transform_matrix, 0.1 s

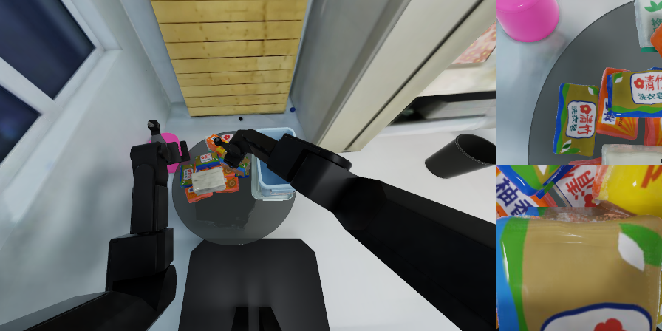R 598 86 83, 8 18 -98, 89 -45 -1, 58. L 540 304 221, 54 15 -82, 26 -96 -1, 99. Base. Camera 218 24 698, 51 0 -86, 0 -100 0
right matrix: 0.444 0.892 0.085 0.598 0.873 -0.452 0.181 0.086 0.199 -0.006 -0.980 0.083; gripper: 0.058
left matrix: 0.796 0.264 0.544 0.540 0.215 -0.964 0.154 0.304 0.566 -0.006 -0.825 0.221; gripper: 0.099
base: 0.000 0.000 0.000

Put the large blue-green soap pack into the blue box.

right matrix: 0.443 0.894 0.072 0.595 0.880 -0.448 0.154 0.084 0.170 -0.005 -0.985 0.089; gripper: 0.038
left matrix: 0.798 0.263 0.543 0.540 0.213 -0.965 0.153 0.304 0.564 -0.007 -0.826 0.221
base: 0.000 0.000 0.001
